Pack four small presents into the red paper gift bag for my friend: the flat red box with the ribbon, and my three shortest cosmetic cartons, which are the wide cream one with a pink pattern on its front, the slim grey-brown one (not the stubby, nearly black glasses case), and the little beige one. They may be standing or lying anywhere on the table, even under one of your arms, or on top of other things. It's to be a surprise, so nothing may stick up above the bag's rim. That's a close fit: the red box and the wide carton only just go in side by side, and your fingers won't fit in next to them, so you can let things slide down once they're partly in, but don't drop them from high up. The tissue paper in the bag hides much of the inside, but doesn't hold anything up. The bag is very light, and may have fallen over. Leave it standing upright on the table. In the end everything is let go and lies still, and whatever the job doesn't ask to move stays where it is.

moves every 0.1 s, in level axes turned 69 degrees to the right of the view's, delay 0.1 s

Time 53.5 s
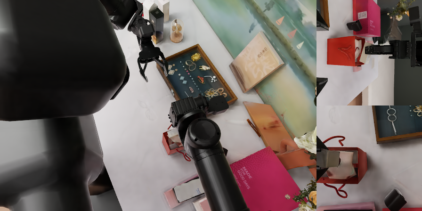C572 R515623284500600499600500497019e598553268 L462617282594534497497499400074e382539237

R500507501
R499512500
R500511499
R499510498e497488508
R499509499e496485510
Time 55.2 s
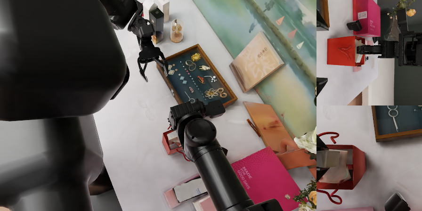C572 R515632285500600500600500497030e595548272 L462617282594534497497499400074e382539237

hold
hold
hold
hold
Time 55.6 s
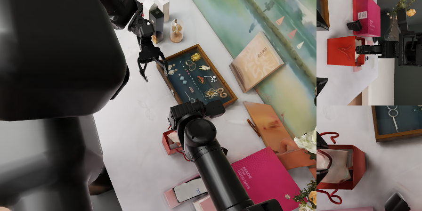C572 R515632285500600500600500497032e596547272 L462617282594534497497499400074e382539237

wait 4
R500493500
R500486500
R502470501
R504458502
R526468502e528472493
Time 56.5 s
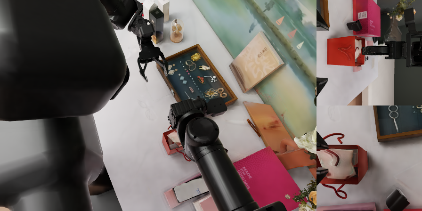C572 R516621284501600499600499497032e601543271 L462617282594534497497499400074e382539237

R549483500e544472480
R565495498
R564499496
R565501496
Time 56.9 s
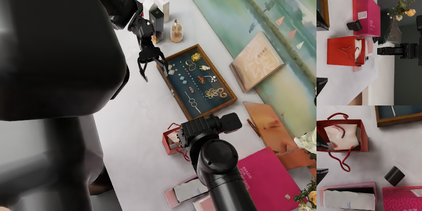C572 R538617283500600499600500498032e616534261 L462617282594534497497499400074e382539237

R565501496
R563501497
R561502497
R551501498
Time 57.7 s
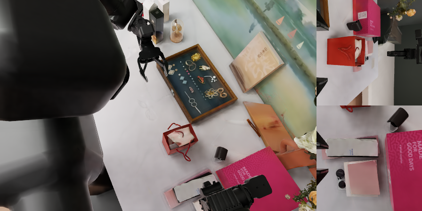C572 R576618281500600499600500497032e634527235 L462617282594534497497499400074e382539237

R504500501
hold
hold
hold
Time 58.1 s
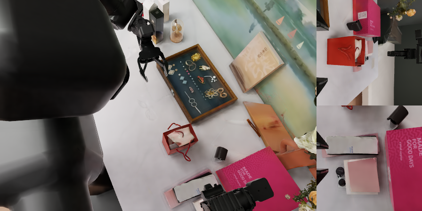C572 R577618281500600499600500497032e635527234 L462617282594534497497499400074e382539237

hold
hold
hold
hold
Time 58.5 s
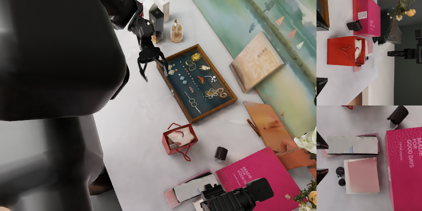C572 R577618281500600499600500497032e635527234 L462617282594534497497499400074e382539237

hold
hold
hold
hold
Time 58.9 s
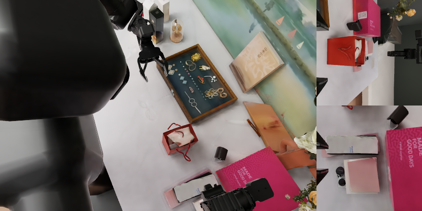C572 R577618281500600499600500497032e635526234 L462617282594534497497499400074e382539237

hold
hold
hold
hold
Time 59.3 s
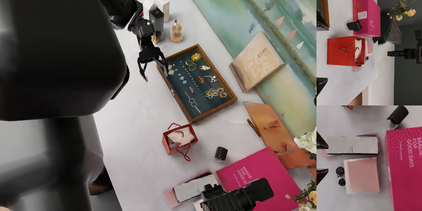C572 R577618281500600499600500497032e635526234 L462617282594534497497499400074e382539237

done
